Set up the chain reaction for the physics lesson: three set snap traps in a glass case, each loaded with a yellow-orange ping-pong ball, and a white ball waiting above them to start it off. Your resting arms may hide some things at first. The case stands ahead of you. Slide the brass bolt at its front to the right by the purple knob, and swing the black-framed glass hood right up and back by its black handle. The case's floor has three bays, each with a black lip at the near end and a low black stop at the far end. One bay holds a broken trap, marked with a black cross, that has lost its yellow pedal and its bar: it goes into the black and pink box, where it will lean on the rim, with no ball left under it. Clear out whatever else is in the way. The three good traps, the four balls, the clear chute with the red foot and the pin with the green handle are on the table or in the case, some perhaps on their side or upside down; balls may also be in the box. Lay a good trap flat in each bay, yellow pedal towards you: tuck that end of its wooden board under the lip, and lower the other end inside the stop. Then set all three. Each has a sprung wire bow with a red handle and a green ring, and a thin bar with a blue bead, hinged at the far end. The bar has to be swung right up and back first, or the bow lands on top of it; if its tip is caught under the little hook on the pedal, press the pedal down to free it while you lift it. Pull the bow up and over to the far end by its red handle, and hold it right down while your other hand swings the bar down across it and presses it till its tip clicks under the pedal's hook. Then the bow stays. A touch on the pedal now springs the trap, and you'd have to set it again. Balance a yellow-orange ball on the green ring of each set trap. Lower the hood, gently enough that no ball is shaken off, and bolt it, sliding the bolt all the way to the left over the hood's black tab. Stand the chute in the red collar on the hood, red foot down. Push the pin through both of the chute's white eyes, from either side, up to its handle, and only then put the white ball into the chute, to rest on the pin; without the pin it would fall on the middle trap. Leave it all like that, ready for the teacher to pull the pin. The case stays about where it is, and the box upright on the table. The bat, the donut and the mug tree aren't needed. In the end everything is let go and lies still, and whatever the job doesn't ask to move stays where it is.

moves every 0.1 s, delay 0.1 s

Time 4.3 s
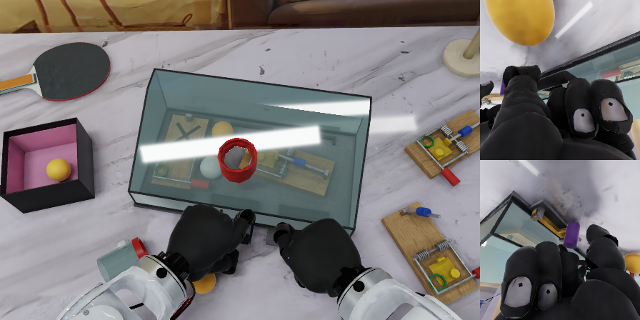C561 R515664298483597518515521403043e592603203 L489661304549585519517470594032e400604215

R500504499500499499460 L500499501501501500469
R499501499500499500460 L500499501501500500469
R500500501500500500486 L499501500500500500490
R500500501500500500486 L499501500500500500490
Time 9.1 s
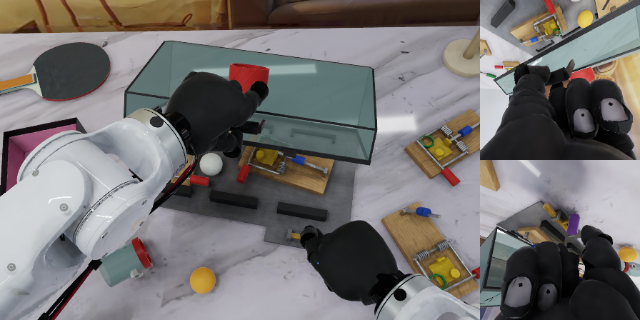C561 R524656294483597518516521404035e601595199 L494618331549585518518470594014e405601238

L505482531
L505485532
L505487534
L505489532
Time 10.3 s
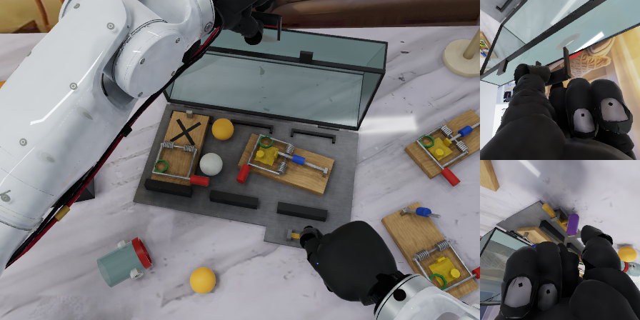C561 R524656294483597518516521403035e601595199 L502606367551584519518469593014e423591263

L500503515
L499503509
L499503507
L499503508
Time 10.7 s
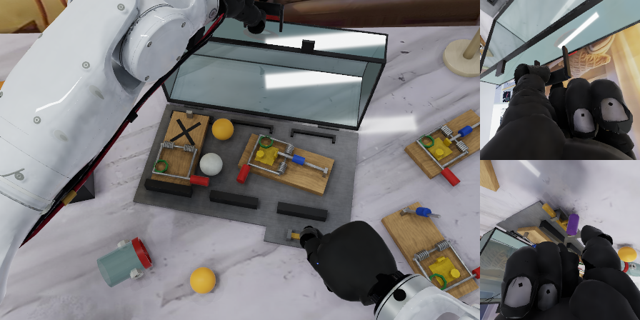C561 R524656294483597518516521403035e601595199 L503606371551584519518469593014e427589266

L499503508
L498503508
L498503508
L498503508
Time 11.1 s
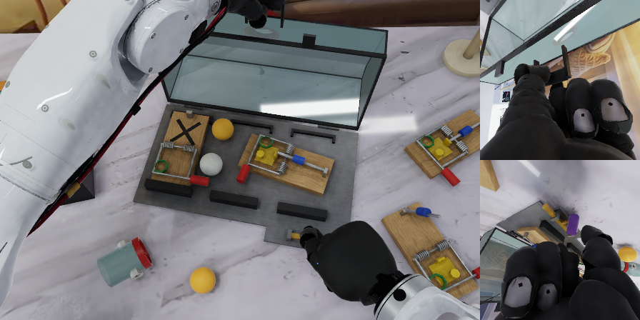C561 R524656294483597518516521403035e601595199 L503607374551584519518469593014e428588268

L498503505
L498503503
L498502501
L497502501
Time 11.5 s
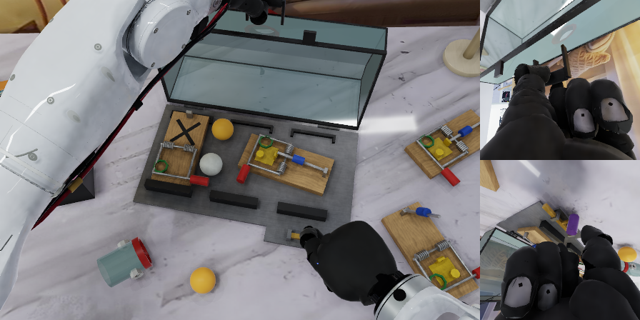C561 R524656294483597518516521403035e601595199 L503607376551584519518469593014e430587269

L497502501
L497502500
L497502500
L498502500
L497502500
L497502500
L497502500
L497502500
L497502500
L497502500
L498502500500500501527
L498502500500500501527
L498502500500500501515
L505496499
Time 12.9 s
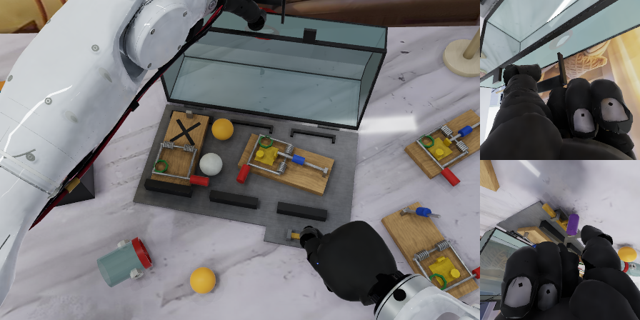C561 R524656294483597518516521403035e601595199 L501609376549585518517470594032e429587269

L505496499
L504496500
L503497500
L500483495
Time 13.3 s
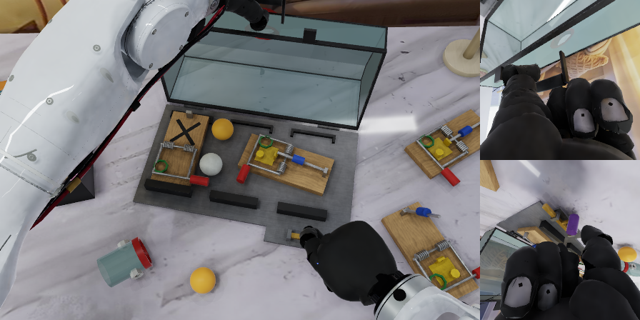C561 R524656294483597518516521403036e601595199 L502608376549585519518469594033e429587269

L496469490
L490474480
L486487472
L484499466
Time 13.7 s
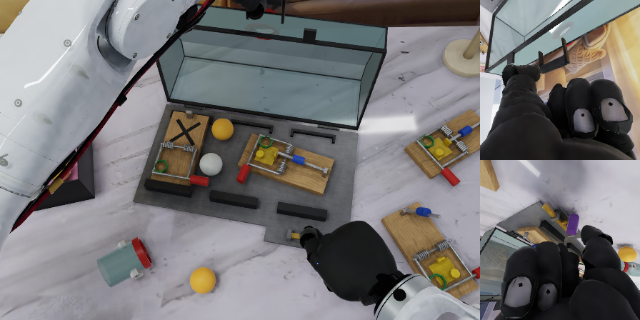C561 R524656294483597518516521403036e601595199 L500599370550585519518469593033e424587267

L490501479
L490509482498496502500
L486516476496492504500
L486518473495493504500
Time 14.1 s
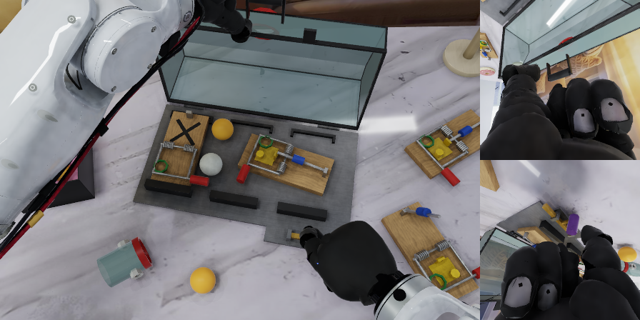C561 R524656294483597518516521403036e601595199 L495600361547586520514471595033e418592261

L489525478494492505508
L490531484494489507508
L494526488495491505500
L496526488494491505505
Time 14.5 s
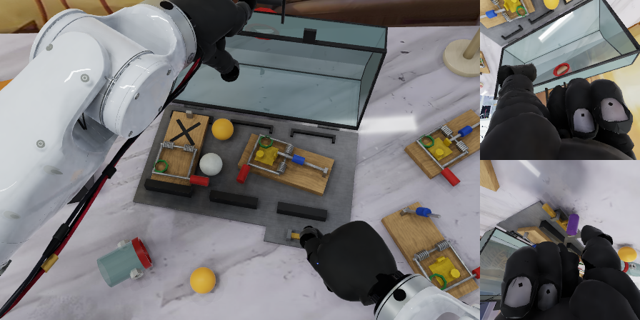C561 R524656294483597518516521403036e601595199 L490610353537591519503478598040e415595256

L492530488493489506505
L496525489494492504500
L495526490495492505505
L492531489494489507505
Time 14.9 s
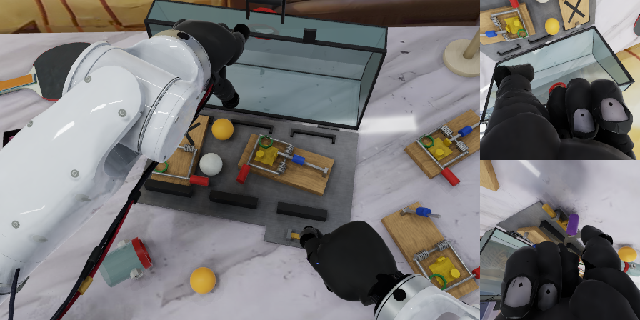C561 R524656294483597518516521403036e601595199 L487620350528595517490485598044e417597255

L495528489494491505500
L495527490494491505505
L491531489493489506505
L495526490494492505500
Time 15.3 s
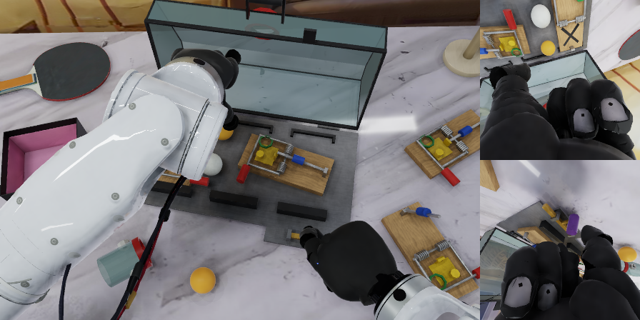C561 R524656294483597518516521403036e601595199 L483630346517598513477491597050e420599254

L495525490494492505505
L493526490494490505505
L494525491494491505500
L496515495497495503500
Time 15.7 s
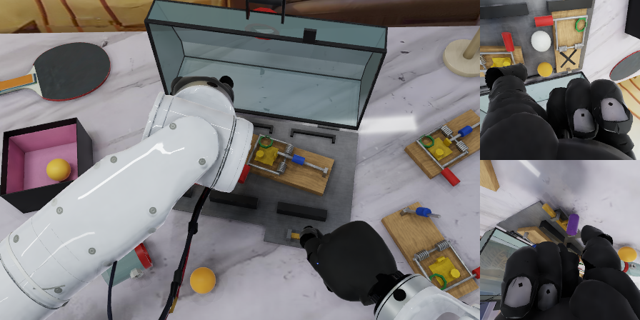C561 R524656294483597518516521403036e601595199 L480641342508599507464496593055e424600255

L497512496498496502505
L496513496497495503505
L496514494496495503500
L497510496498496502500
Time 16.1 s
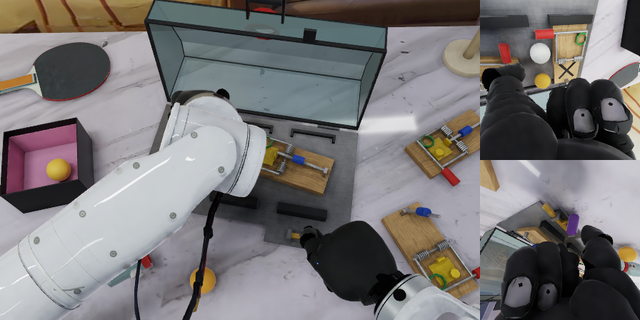C561 R524656294483597518516521403036e601595199 L479646340504600504458498591059e427600255

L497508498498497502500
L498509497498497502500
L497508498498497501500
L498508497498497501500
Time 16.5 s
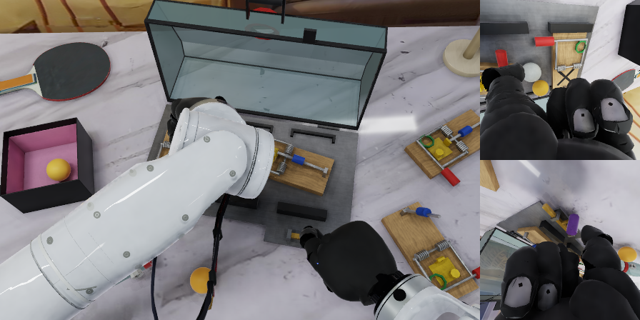C561 R524656294483597518516521403036e601595199 L478649339501600502454499589059e429600255

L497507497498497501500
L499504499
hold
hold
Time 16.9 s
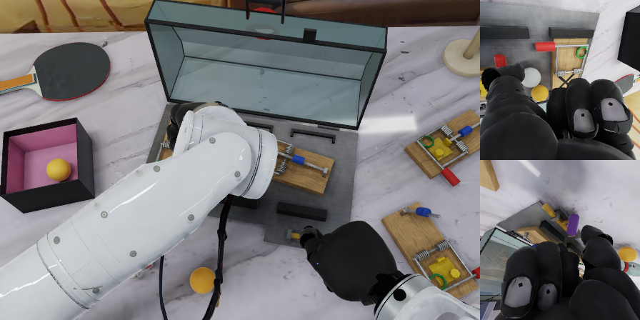C561 R524656294483597518516521403036e601595199 L478651339500600500452500588059e430601255

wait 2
L501500502500508500500
L503500505500517500500
L502501506501519500500
L502501505501519500500
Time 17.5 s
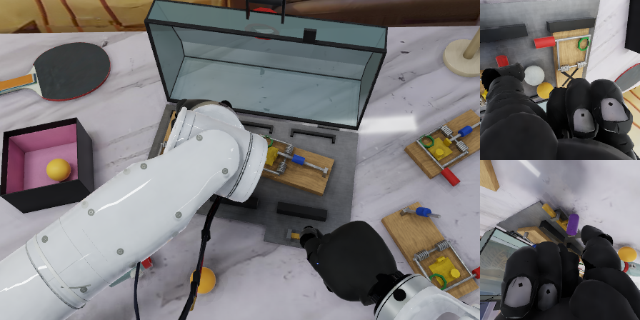C561 R524656294483597518516521403036e601595199 L479651340500600500467500594059e427600255

L503501504500519500500
L502500505500519501500
L502499507500519501500
L503499507500519500500
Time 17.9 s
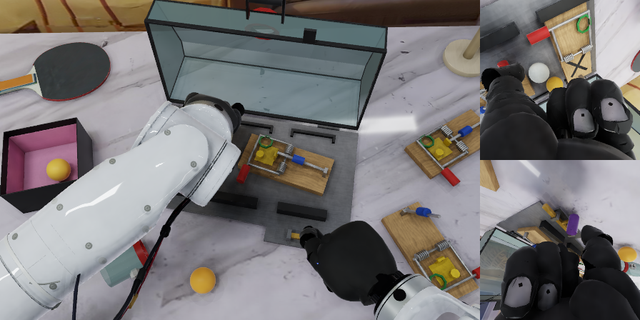C561 R524656294483597518516521403036e601595199 L481651342500600500495500600059e421599254

L500500505501511500500
L499500505501510500500
L503501505500516500500
L499500504500511501500
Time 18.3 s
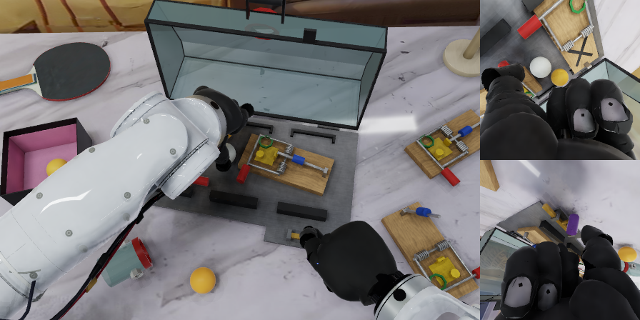C561 R524656294483597518516521403036e601595199 L483651344501600500517500599059e418597255

L499500505500511501500
L503501505500516500500
L499500505500510500500
L497500503
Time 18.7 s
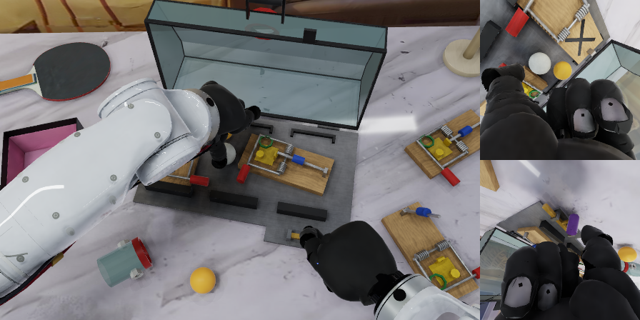C561 R524656294483597518516521403036e601595199 L484651345500600500535500594059e416594257

hold
hold
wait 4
L501511498
L501520498
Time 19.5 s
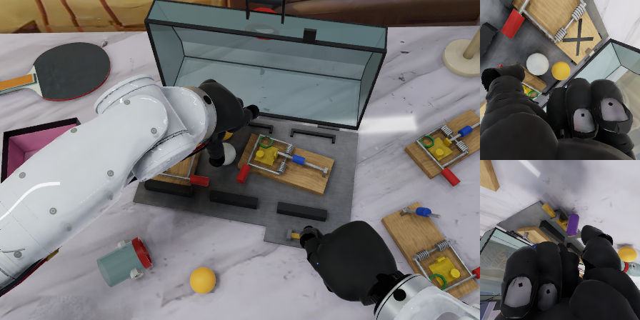C561 R524656294483597518516521403036e601595199 L484652346500600500536500593059e416594258

L501523496
L500517496
L500513498
L500512499
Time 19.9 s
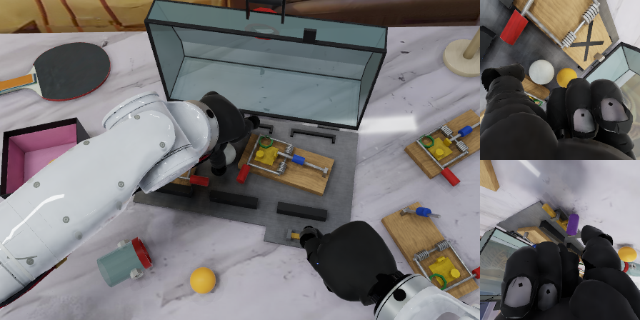C561 R524656294483597518516521403036e601595199 L484659345500600500536500593059e417595257

L501511499
L501510498
L500509498
L500507499
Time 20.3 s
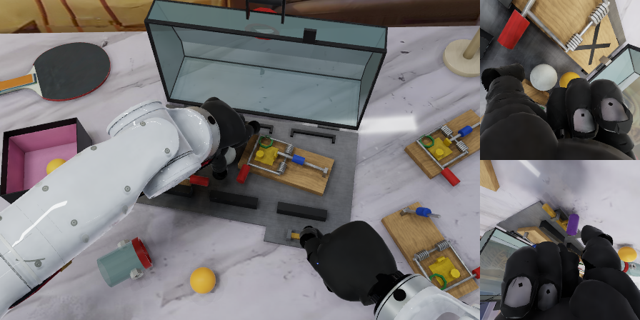C561 R524656294483597518516521403036e601595199 L484662345500600500536500593059e418596257

L500507499
L501507499
L500506499500500500495
L500503499500500500495
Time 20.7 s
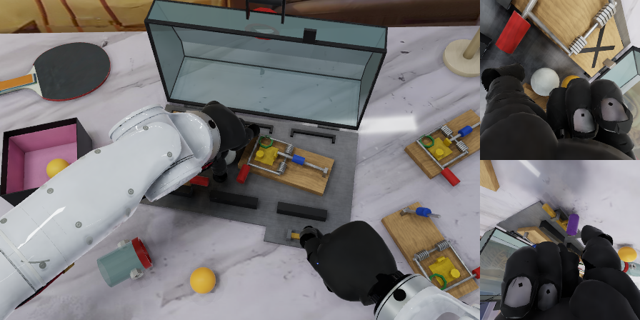C561 R524656294483597518516521403036e601595199 L484665345500600500536500593059e419596257

L500501499500500500492
L500501499500500500492
L500501499500500500492
L500501499500500501492
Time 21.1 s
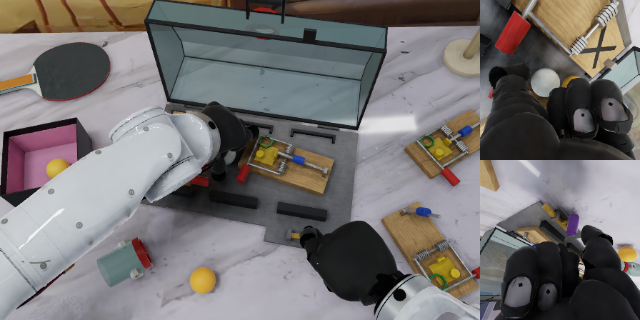C561 R524656294483597518516521403036e601595199 L484665345500600500536500593047e419596256

L500501499500500501492
L501500499500500500492
L501500500500500500492
L500500500500500500492
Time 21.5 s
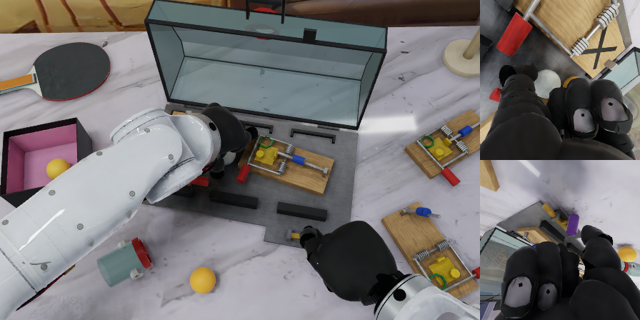C561 R524656294483597518516521403036e601595199 L484665345500600500536500593036e419597256

L500500500500500500495
L499500500500500500495
L500500500500500500506
hold
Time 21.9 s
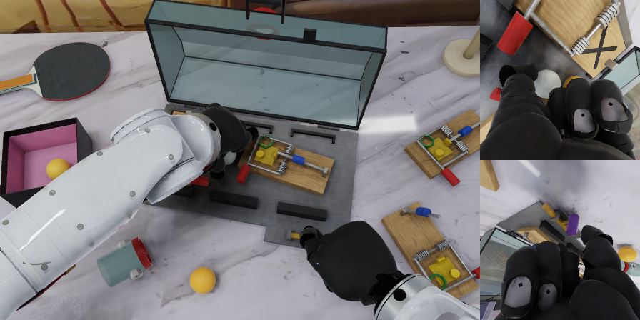C561 R524656294483597518516521403036e601595199 L484665345500600500536500593036e419596256

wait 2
L500481500
L500462500
L488458508
L474465513
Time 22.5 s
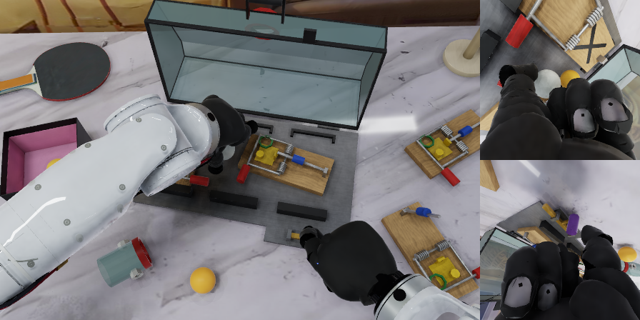C561 R524656294483597518516521403036e601595199 L483657345500600499537501593036e416595257

L464482515
L464492515
L465499513
L463499514
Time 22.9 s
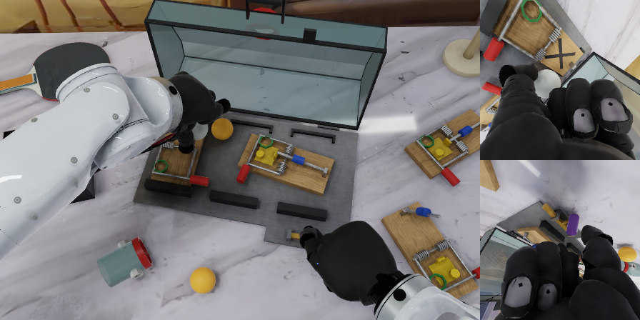C561 R524656294483597518516521403036e601595199 L471650350500600500537500593036e410591257

L464498514
L464498514
L464499514
L463499515
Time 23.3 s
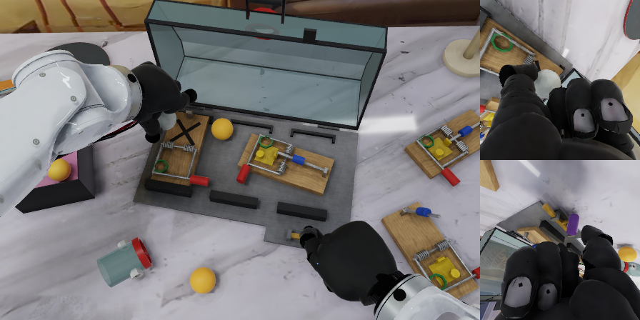C561 R524656294483597518516521403036e601595199 L457650355500600500537500593036e405588257

L464498515
L464498514
L463498514
L463499514
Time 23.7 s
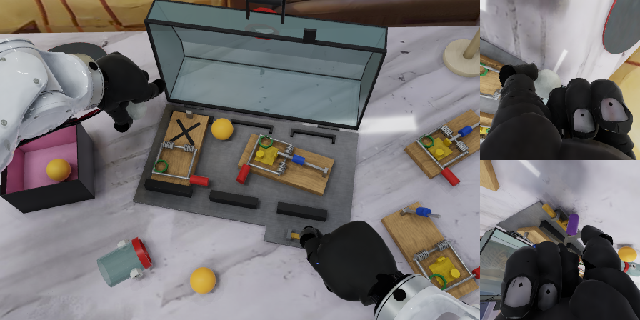C561 R524656294483597518516521403036e601595199 L444651360500600500537500593036e404585258

L473511511
L484521507
L492524502
L494517502
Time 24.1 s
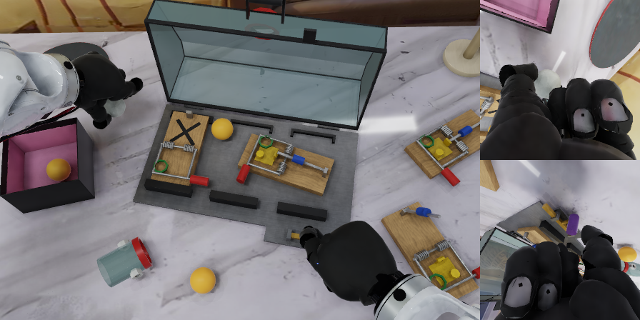C561 R524656294483597518516521403036e601595199 L434656364500600501537500593036e405584261

L496513502
L499512501
L501511500
L500506501
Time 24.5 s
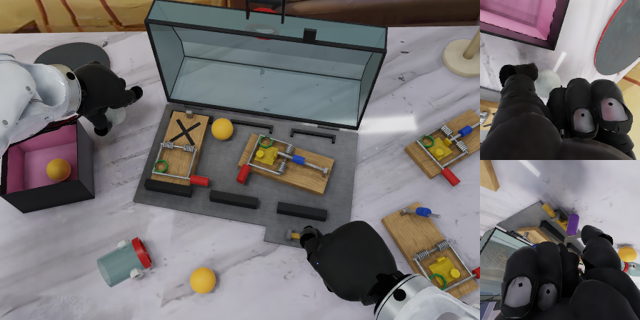C561 R524656294483597518516521403036e601595199 L433662365500600500536500593036e408584262

L500504501
L500505501
L501507501
L500507501
